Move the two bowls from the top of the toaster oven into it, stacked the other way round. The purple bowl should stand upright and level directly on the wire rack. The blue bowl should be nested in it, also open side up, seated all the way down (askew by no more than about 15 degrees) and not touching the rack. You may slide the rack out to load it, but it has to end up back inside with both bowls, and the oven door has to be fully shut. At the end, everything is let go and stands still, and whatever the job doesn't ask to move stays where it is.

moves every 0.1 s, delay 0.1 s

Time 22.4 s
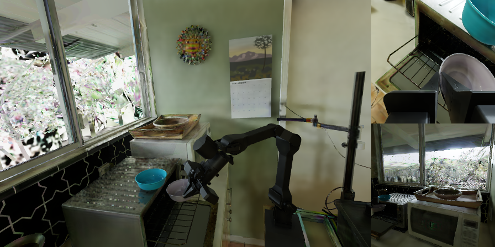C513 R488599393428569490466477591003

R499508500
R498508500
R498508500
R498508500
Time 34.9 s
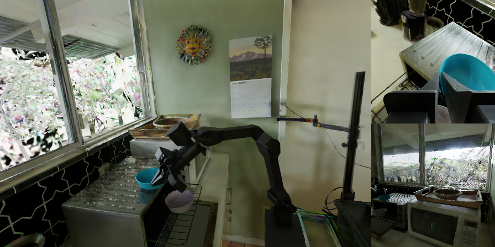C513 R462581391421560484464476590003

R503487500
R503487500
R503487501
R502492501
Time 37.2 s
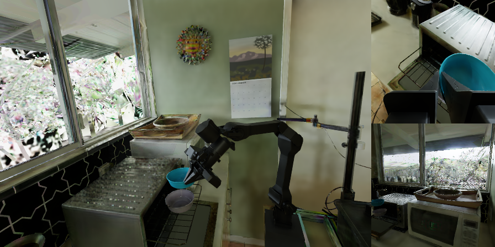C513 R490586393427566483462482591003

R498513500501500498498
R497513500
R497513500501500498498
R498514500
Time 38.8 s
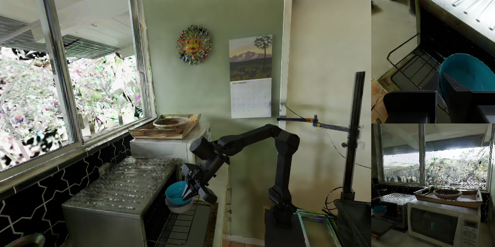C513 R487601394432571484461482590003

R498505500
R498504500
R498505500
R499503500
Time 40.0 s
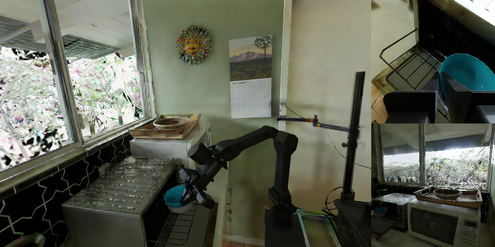C513 R485606394432571484460482590003

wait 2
R500500500500500500518
R500499500500500500518
R500500500500500500516
hold
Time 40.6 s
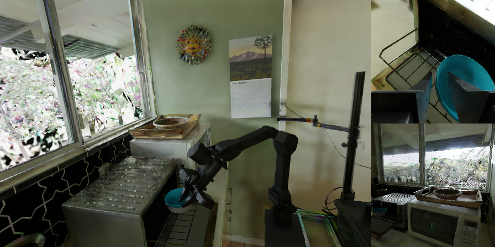C513 R485606394432571484460482590022

hold
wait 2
R502495500
R504490501
R505486502
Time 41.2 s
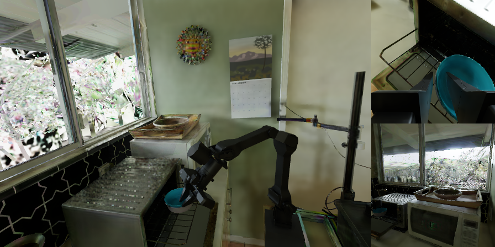C513 R485606394432571484460482590021

R504486501
R504487501
R504487501
R503491501
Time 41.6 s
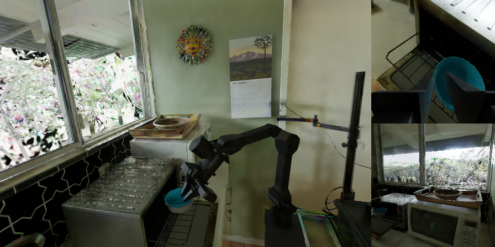C513 R487600395432571484460482590021

R501497500
hold
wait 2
R501500500500502501500
R506503497498506503500
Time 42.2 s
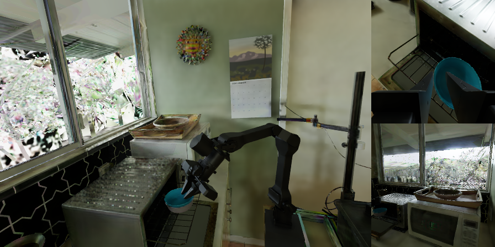C513 R487599395432571484460482590021

R512507494495511505500
R517509493492515508500
R521511494490516510500
R523511496488517511500
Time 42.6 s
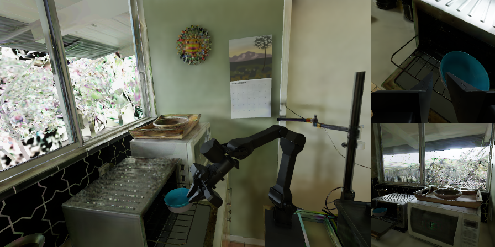C513 R493602392424564490476486596021

R522510498488516510500
R519508500489512509500
R513506501492507506500
R505502501497503503500
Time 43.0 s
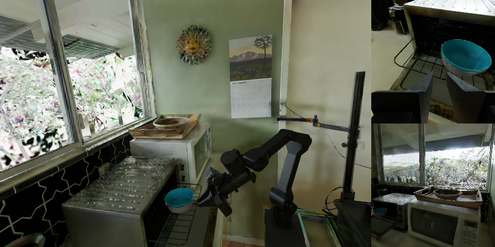C513 R501605391415552498496498600021

hold
hold
hold
hold
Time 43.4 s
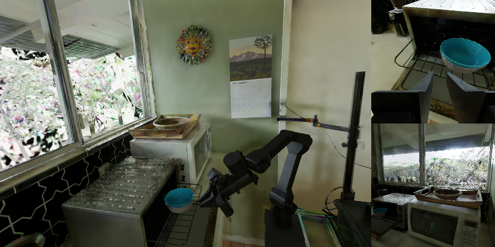C513 R502605391414551498497499600021

R499505501
R499511500
R499514501
R499514500
R498514501
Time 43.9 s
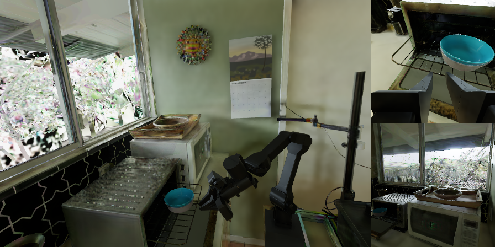C513 R501609391414551498498500600021

R498514500
R498514500
R498514501
R498514500
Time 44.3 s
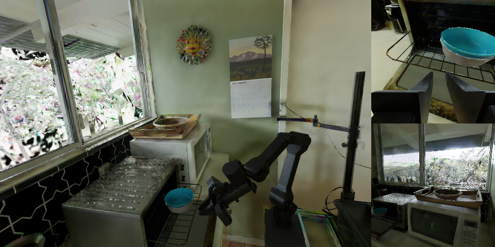C513 R500615392414551498498500600021

R498514500
R496511501
R495508502
R491504502
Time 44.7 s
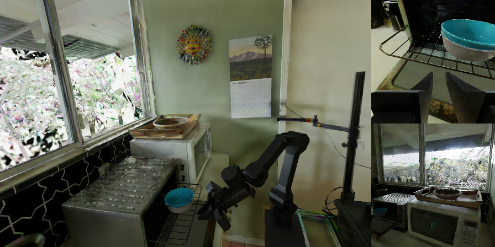C513 R499619392414551498498500600021

R489503503
R487501503
R487500503
R487500503
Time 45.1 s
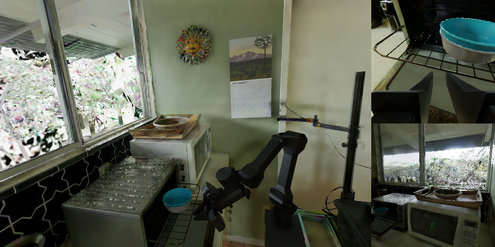C513 R494620394414551498498500600021

R487500503
R487500503
R487500504
R486500503
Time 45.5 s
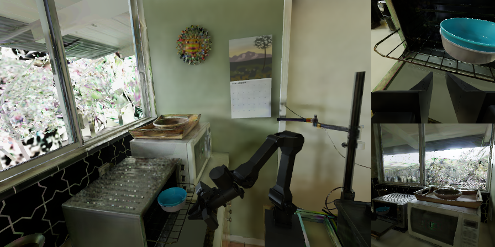C513 R490620395414551498498500600021

R487499503
R487500503
R486499503
R487500503
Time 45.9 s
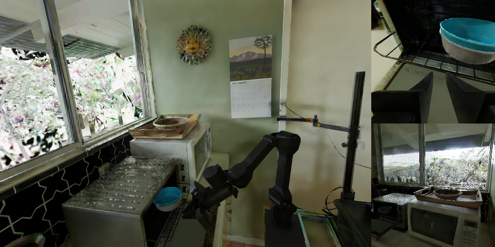C513 R484620396414551498498500600021

R487500503
R487500503
R486500503
R486500504
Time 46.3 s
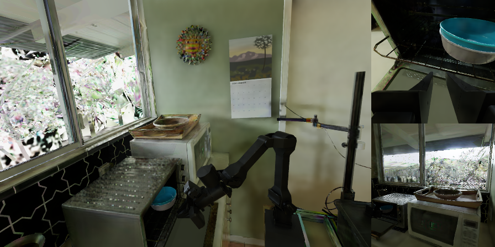C513 R479620398414551498498500600021

R487499503
R492500501
R493500502
R491500502
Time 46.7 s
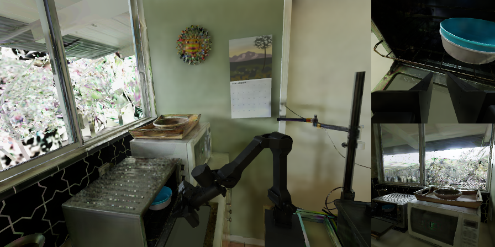C513 R475620399414551498498500600021

R491500502
R493500502
R493500502
R493501502
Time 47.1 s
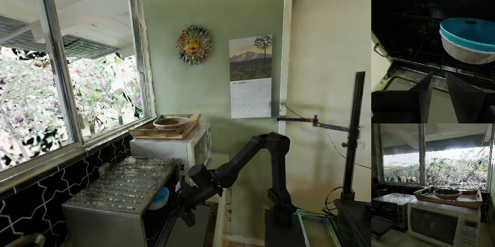C513 R472620400414551498498500600021

R493499501
R494500501
R495500501
R495500501
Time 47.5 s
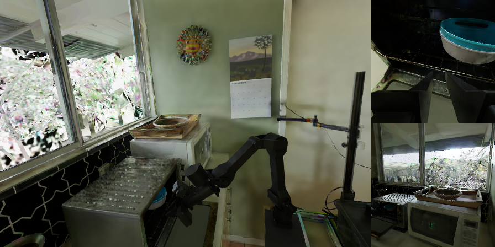C513 R469620400414551498498500600021

R495500501
R496500501
R496500501
R496500501
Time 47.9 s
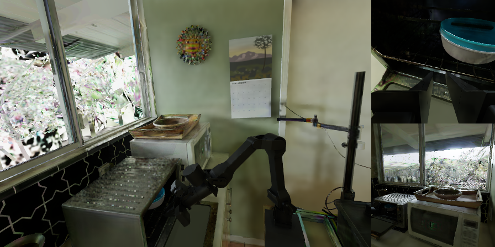C513 R468620401414551498498500600021

R495500501
R495500501
R496500501
R496500501
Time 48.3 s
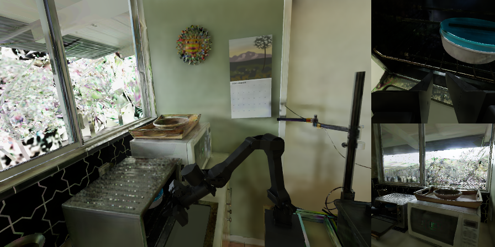C513 R466620401414551498498500600021

R495500501
R497499501
hold
hold
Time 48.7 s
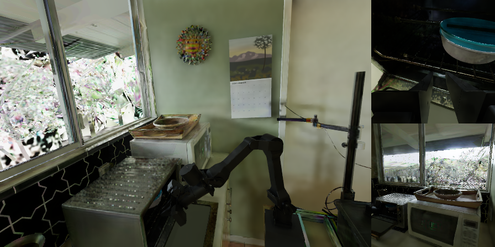C513 R465620402414552498498500600021

hold
R503500502
R511498510501501499500
R523497520501503497500
R535498528501504495500
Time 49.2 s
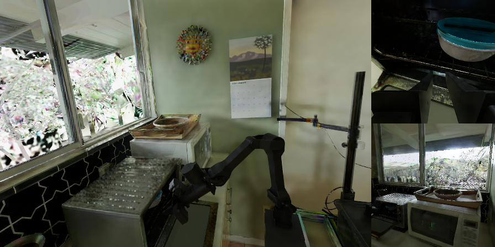C513 R468620404415552499499500600021

R546500533501505494500
R555504536500505493500
R562510535500505492500
R566514532500506492500
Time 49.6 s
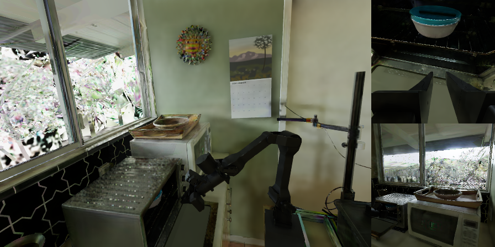C513 R487619417419559506506499600021

R566520527500506492500
R563523522499506492500
R558526517498505492500
R552528512498505493500
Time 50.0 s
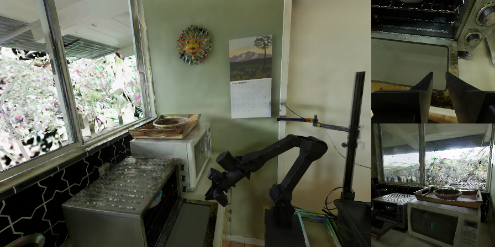C513 R516627428428568511515499599021

R542525508499504495500
R530520504499503496500
R517513503499502497500
R507505501
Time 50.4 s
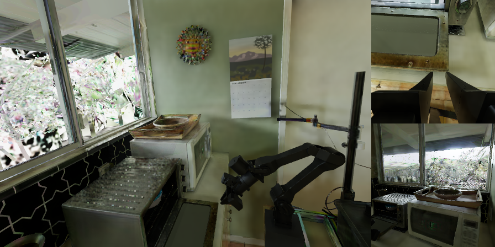C513 R529635430433573514519500598021

R502501500
hold
hold
hold
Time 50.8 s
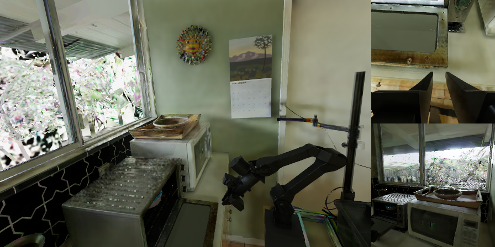C513 R529635430433573513519500598021

R500506500500500500480
R500511500500500500480
R500514500500500500494
R499513501
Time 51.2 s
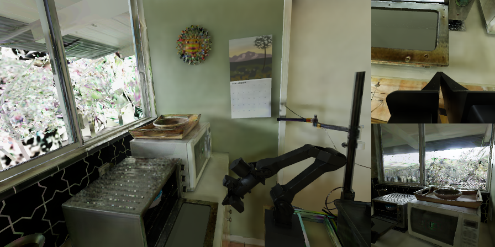C513 R529638430433573513519500598000

R499514500
R499513500
R499513500
R500514500
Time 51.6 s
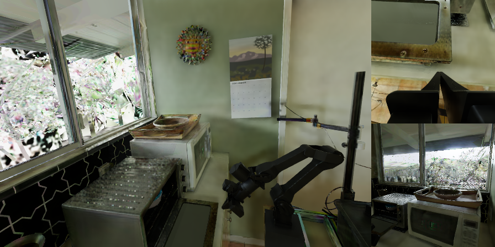C513 R529643430433573513519500598000

R499514500
R497513501
R494510501
R492508502
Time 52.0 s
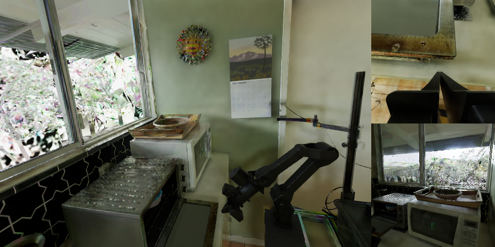C513 R528649430433573514520500598000

R489506503
R488504503
R489501503
R491501502
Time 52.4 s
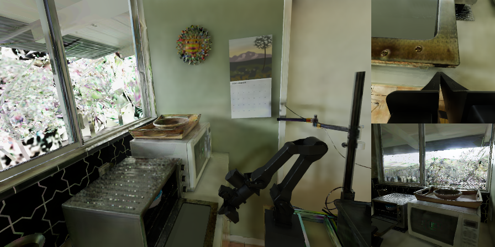C513 R524651431433573514520500598000

R494500501
R497499500
R499497500
R499494500500499501500
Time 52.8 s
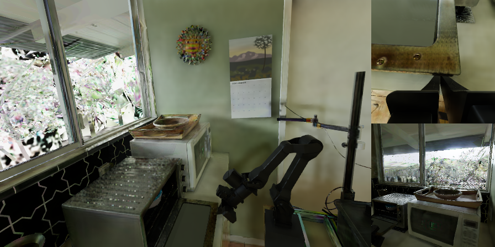C513 R522650432433573514520500598000

R499490500
R500488500
R500487500
R499485500
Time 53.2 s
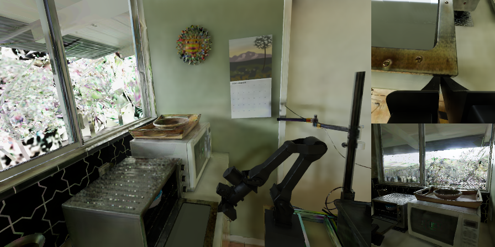C513 R522647432433573513519500598000

R499485500501500501500
R499485500
R498486500500500502500
R498486500
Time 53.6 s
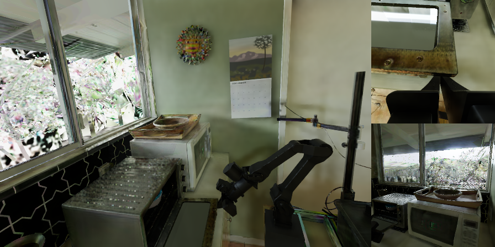C513 R522641432432572514519499598000

R498485500
R497484500
R497485501501500501500
R497486501
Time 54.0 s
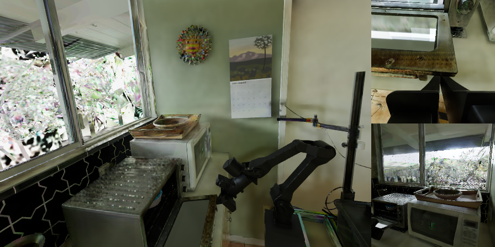C513 R522637432432572514519499598000

R496485501500500502500
R496486501
R495486501
R495486501501500501500
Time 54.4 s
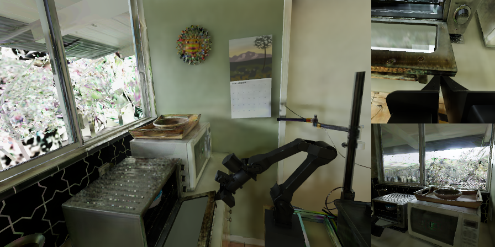C513 R520631433431571514519500598000

R495486501
R495487501500500502500
R494487501
R494488501
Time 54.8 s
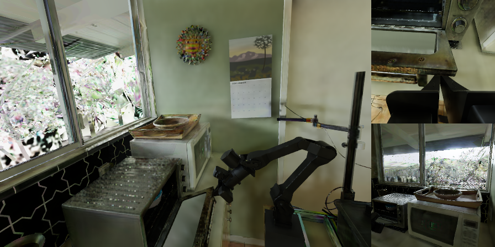C513 R518626433430570514519500598000

R493486501
R493487502501499501500
R493488502
R492488502
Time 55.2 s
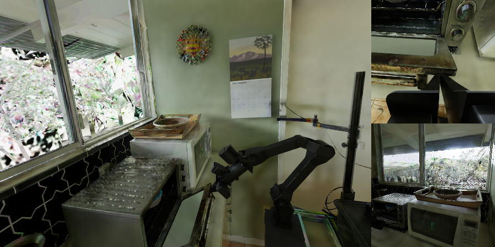C513 R516622434429569514519499598000

R492488502500500501500
R492488501
R492489502500500501500
R492489502
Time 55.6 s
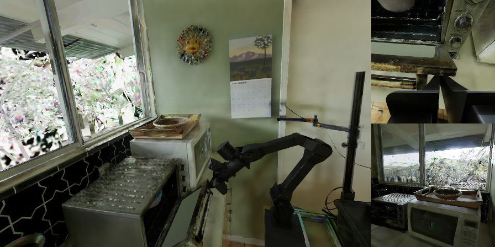C513 R513617435428568514519499598000

R491489503500500502500
R491489502
R491490502
R490490502
